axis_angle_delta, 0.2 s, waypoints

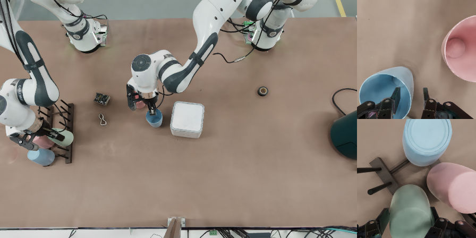R 597 -559 93, 0 0 -100, -42 -91 0, 65. L 468 -104 90, 9 1 -100, -98 -18 -9, 36. Camera 873 34 1054, -35 -1 -94, 0 100 -2

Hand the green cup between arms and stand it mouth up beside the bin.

right position: -0.1 0.0 0.2; gripper: 2.5
left gripper: 3.6
